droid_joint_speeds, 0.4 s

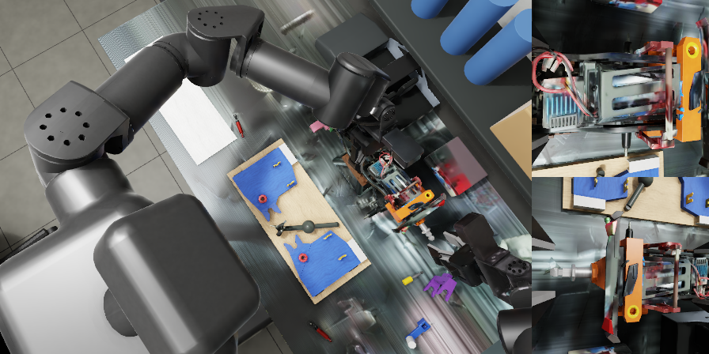R joints -118 -42 151 -88 -59 0 42, 487 -232 189, 1 41 -91, 100 5 3, 39. L joints -68 26 -79 -87 20 50 -52, 491 10 139, 1 -41 -91, -100 -1 0, 76. Camera 157 -29 1026, 10 16 -98, 84 -55 0

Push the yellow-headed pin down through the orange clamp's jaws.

[0.00, -0.04, 0.07, 0.11, 0.63, -0.61, 0.07, 0.62, 0.00, 0.00, 0.00, 0.00, 0.00, 0.00, 0.00, 0.67]
